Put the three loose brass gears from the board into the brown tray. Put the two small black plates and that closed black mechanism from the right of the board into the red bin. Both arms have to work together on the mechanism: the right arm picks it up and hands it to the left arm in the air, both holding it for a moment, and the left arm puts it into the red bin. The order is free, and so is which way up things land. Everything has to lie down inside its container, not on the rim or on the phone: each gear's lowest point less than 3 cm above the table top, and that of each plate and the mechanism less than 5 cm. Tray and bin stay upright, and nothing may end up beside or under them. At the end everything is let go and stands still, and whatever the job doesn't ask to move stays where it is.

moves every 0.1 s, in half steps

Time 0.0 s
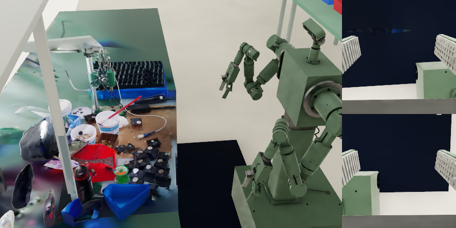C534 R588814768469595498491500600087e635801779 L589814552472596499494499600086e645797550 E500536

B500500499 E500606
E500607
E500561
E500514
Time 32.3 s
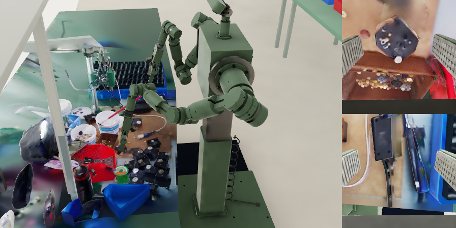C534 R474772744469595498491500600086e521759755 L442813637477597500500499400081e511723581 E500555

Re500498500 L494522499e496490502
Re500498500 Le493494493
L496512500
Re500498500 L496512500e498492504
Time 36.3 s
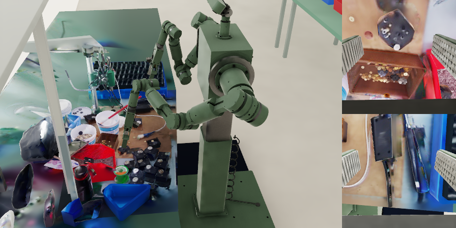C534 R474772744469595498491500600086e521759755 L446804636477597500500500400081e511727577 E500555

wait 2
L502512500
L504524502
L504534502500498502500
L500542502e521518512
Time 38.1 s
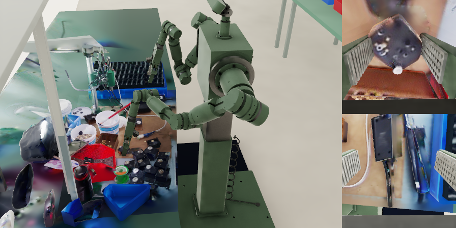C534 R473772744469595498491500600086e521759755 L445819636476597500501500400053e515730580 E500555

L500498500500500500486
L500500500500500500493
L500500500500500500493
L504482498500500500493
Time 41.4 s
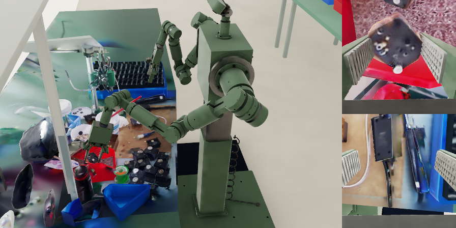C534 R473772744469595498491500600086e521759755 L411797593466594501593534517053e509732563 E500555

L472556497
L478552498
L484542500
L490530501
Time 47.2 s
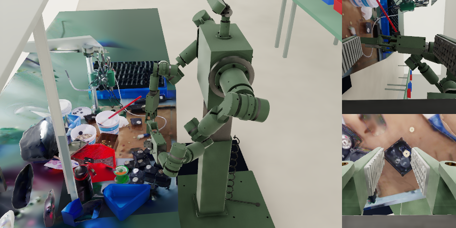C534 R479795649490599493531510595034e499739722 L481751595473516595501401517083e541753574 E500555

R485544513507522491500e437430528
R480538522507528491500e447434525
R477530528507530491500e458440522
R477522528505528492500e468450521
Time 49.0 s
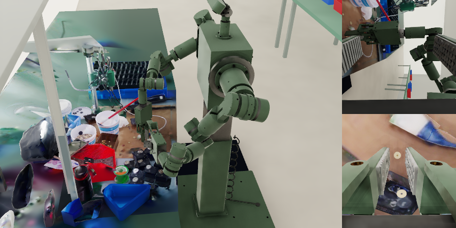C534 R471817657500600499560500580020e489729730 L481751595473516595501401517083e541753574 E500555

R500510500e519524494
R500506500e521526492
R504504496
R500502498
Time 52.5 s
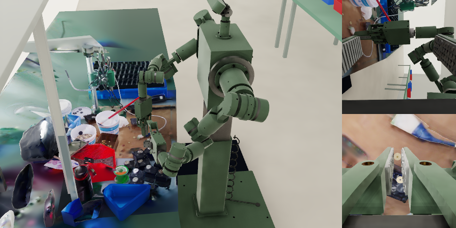C534 R471807658500600499560500580009e491732729 L481751595473516595501401517083e541753574 E500555

hold
hold
R488488497
R479476492
R455468484497500506500
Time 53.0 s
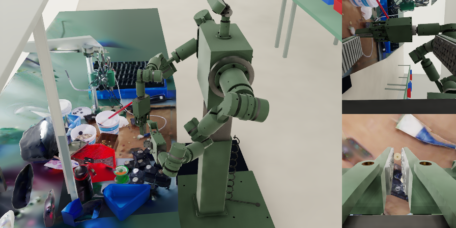C534 R467804656500600499560501580009e490730727 L481751595473516595501401517083e541753574 E500555

R434464476493500509500e496486480
R416474470488500517500e503502492
R407488463482502524500
R401490465482502526500
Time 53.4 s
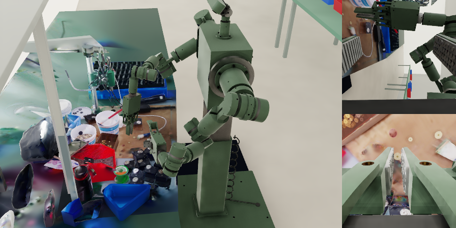C534 R448799649484598488560519578009e490729726 L481751595473516595501401517083e541753574 E500555

R400490469482502524500
R401492467482502524500
R404496469484504525500e512518499
R430520475489502515500e519522488
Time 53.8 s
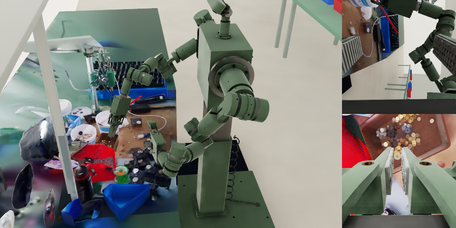C534 R427799642467591476556540573009e491731728 L481751595473516595501401517083e541753574 E500555

R456544478493500507500
R471550485
R485552491
R489542491
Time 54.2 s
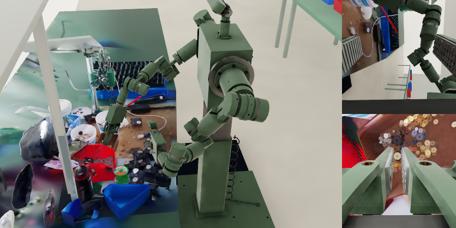C534 R421809638464590474555543572009e493733724 L481751595473516595501401517083e541753574 E500555

R491532493
R496520498500500500512
R500508500502500500512
R504484502500500500509e504506500
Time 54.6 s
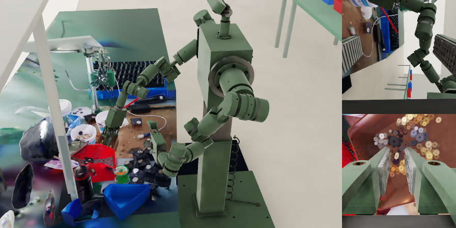C534 R420812638464590475555542572018e494734722 L481751595473516595501401517083e541753574 E500555

R510462505e501508512
R517442512
R521424514
R513438509
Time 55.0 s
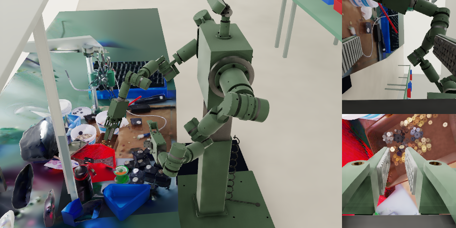C534 R424799640464590474555542572019e493734726 L481751595473516595501401517083e541753574 E500555

R507458507
R504478504
R500494500
Re505504492
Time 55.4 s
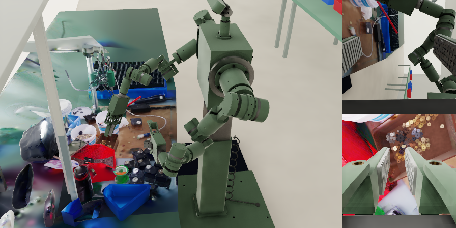C534 R424795641464590474555543572019e492733727 L481751595473516595501401517083e541753574 E500555

hold
hold
hold
hold
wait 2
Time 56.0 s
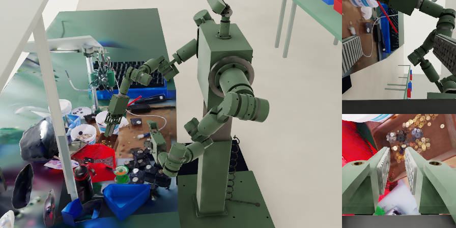C534 R424795641464590474555543572019e492733726 L481751595473516595501401517083e541753574 E500555

hold
R508506503504496498500e498494496
R530518507511490491500e491484493
R553530513518482484500e485472489
R568536524524478478500e481464484
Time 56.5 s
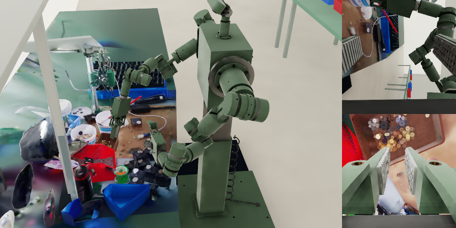C534 R431800642473594479551533579019e491731725 L481751595473516595501401517083e541753574 E500555

R573532537528476475500e480458480
R570522543526476474500e480456482
R564514544522480476500e483460486
R547506538518486482500e489470489
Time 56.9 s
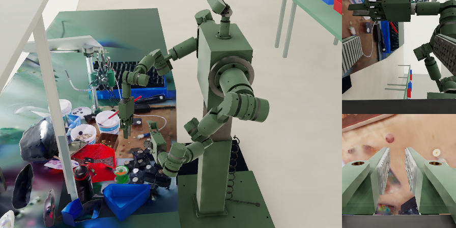C534 R449806653497600497539504592019e487722721 L481751595473516595501401517083e541753574 E500555

R526500522511492489500e493480493
R507498507e496492500
hold
hold
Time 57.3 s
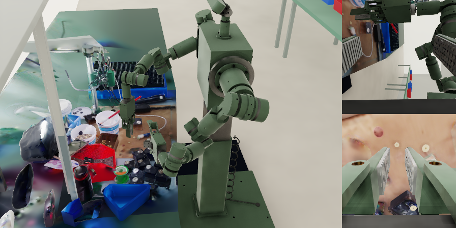C534 R451806655500600500537500593019e486719720 L481751595473516595501401517083e541753574 E500555

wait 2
R496514502
R492528501
R492540501498498500500
R494548501e523536490
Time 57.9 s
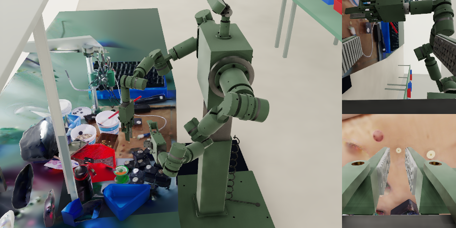C534 R449813655500600500536501593019e488722719 L481751595473516595501401517083e541753574 E500555

R498536504e523534488
R506526499
R502514498
R500510500
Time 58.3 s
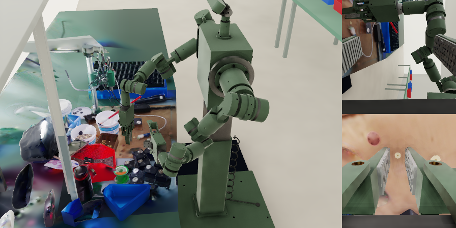C534 R449818655500600499536500593019e490726717 L481751595473516595501401517083e541753574 E500555

R500506500
R500504500e511514493
Re513516493
R504504498
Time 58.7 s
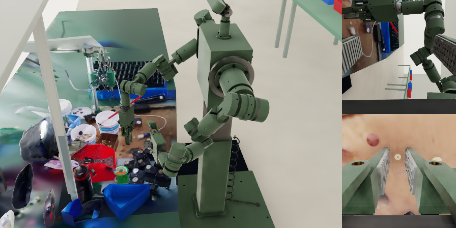C534 R449819655500600500536501593019e492728716 L481751595473516595501401517083e541753574 E500555

hold
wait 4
R500500500
R500500500500500500495
R502500500500500500495
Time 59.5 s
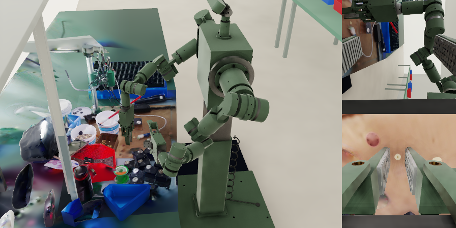C534 R449819655500600500536500593017e492728716 L481751595473516595501401517083e541753574 E500555

R502500500500502500491
R500500498500502500493
R500500498500500500494
R500498500
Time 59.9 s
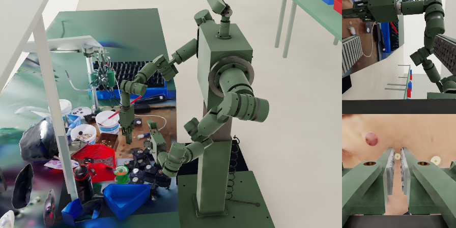C534 R449819655500600500536500593007e492728716 L480751595473516595501401517083e541753574 E500555

hold
hold
hold
R500488500
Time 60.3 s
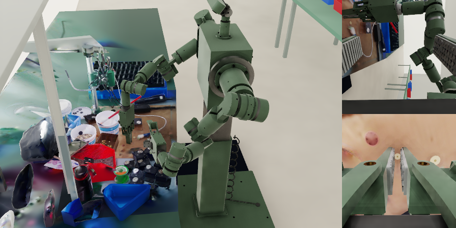C534 R450818655500600500536500593007e492728717 L480751595473516595501401517083e541753574 E500555

R500476500
R498462500
R498452500e498498500
R498460498e502502496
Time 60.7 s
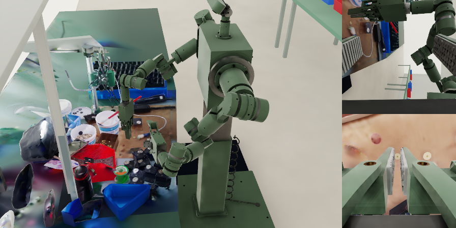C534 R449810656500600500537500593007e491727717 L480751595473516595501401517083e541753574 E500555

R502474496
R500486500
hold
hold
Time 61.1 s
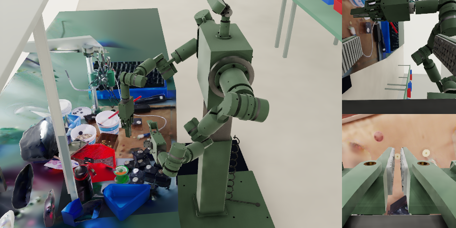C534 R449807655500600500536500593007e491726717 L481751595473516595501401517083e541753574 E500555

hold
R489488493
R479474486
R457466470491502511500
R436462458484506523500
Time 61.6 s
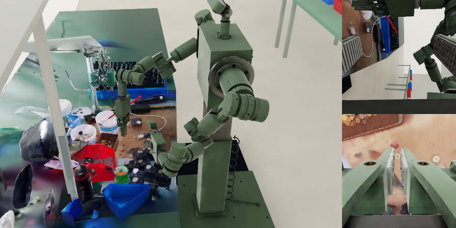C534 R442802650494600495538507592007e490724716 L481751595473516595501401517083e541753574 E500555

R426472455475510532500e509536529
R418482448466510539500e522564546
R434512456473510532500
R445536465482508524500
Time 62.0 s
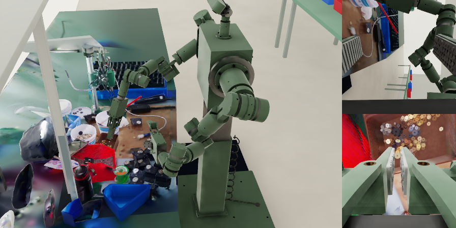C534 R425800639467591476539536585007e493733722 L481751595473516595501401517083e541753574 E500555

R464548477491502511500
R483554490
R489544491
R491536493
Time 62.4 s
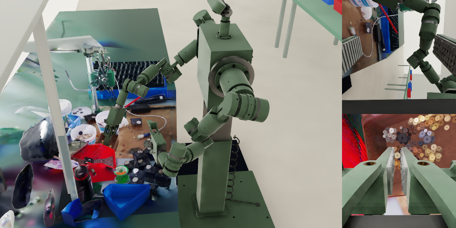C534 R420811636465590474538539584006e496735720 L481751595473516595501401517083e541753574 E500555

R494520495500500500519
R500508498500500500520
R506486503500500500516
R511464507
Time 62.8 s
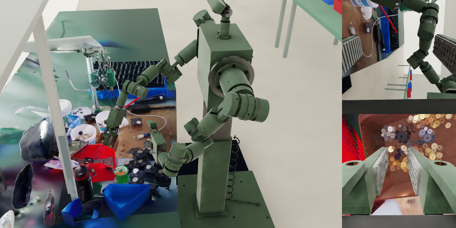C534 R421810636465590474538539584024e496735720 L481751595473516595501401517083e541753574 E500555

R515442511
R519426514e495502516
R513440509e499502508
R510458505
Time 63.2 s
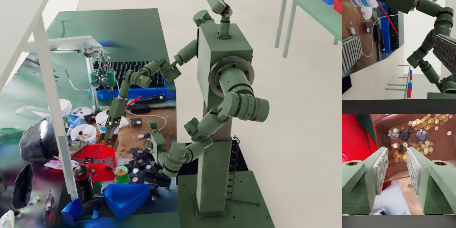C534 R424797639465590474538539584024e495735723 L481751595473516595501401517083e541753574 E500555

R504478504
R500496500
hold
hold
R506500503504496500500e496496502
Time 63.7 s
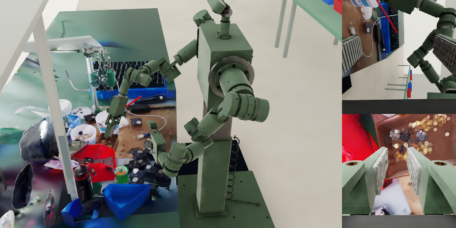C534 R425796639465590474538539584024e494735724 L481751595473516595501401517083e541753574 E500555

R523506508508484497500e487488509
R542512520517472494500e478478520
R561518538523462490500e471468527
R573524555528456484500e469462535
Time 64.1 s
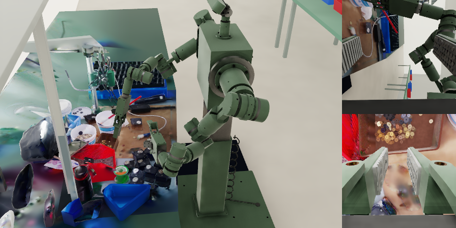C534 R437799645477595480518524595024e489730728 L481751595473516595501401517083e541753574 E500555

R579530574530456481500e469458535
R581528584528458481500e473460536
R572524585526462480500e477464532
R558516572520472482500e482470522
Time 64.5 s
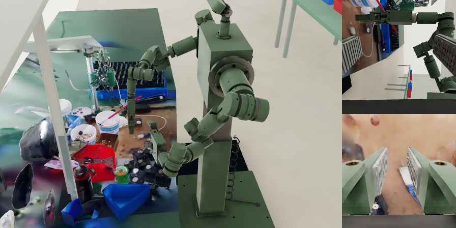C534 R453805661495600495492505600024e484722735 L481751595473516595501401517083e541753574 E500555

R536508546511484489500e491482515
R510502517504494496500e497494506
hold
hold
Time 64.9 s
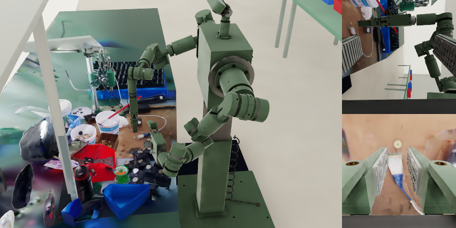C534 R457806667500600500485500599024e483721736 L481751595473516595501401517083e541753574 E500555

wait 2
R492512499
R484526499
R486540499e521536486
R490548499e528546484
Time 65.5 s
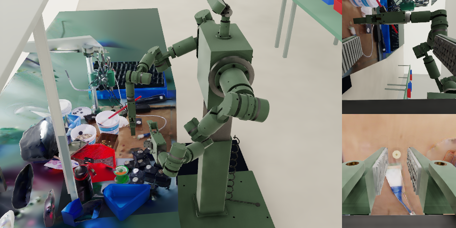C534 R454813667500600500485500599024e485724734 L481751595473516595501401517083e541753574 E500555

R500538496
R500524500
R500514500
R502508500e516524496
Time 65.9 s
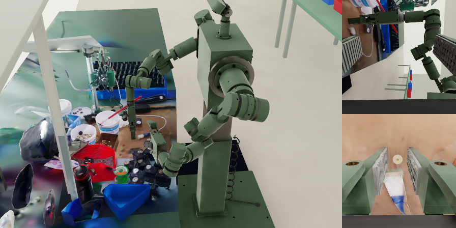C534 R454818666500600500485500599024e487727733 L481751595473516595501401517083e541753574 E500555

R500506500e518526496
R504506498
R502504500
R500504500
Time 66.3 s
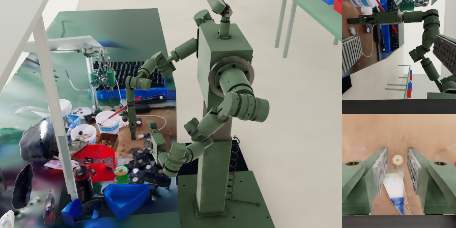C534 R454819666500600500485500599024e490731732 L481751595473516595501401517083e541753574 E500555

hold
Re508510499
Re508510499
hold
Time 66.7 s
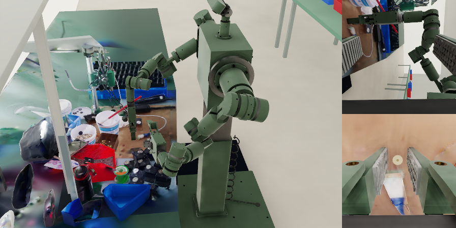C534 R454819666500600500485500599024e491732731 L480751595473516595501401517083e541753574 E500555

hold
hold
hold
hold
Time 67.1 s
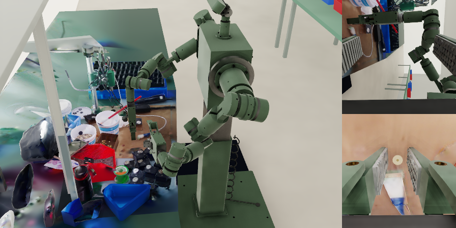C534 R454819666500600500485500599024e491732731 L480751595473516595501401517083e541753574 E500555

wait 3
R500498500
R500498500500500502495
R500500502500500502495
R500500502500500500491
R500498500500500500491
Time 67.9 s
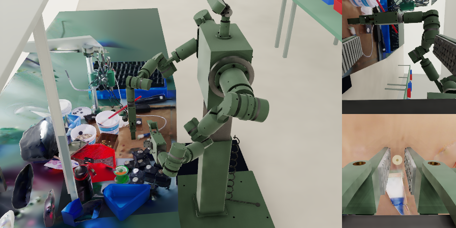C534 R454819666500600500485500599015e491732732 L480751595473516595501401517083e541753574 E500555

R500498500500500500492
R500498500500500500494
R500498500500500500495
R500500500500500500495
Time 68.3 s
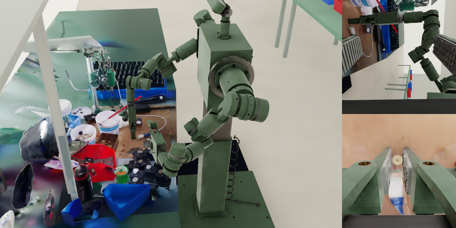C534 R454819666500600500485500599013e490732732 L480751595473516595501401517083e541753574 E500555

R500488500500500500506
R500474500
R500462500e502500496
R500452500e503500494
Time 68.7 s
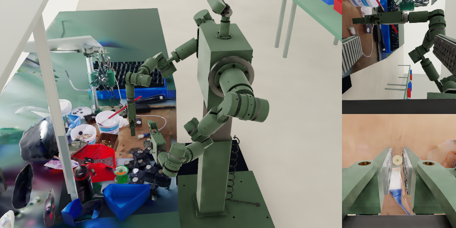C534 R454813667499600500485500599013e490732732 L480751595473516595501401517083e541753574 E500555

R500462496
R498472498
R500484500
hold
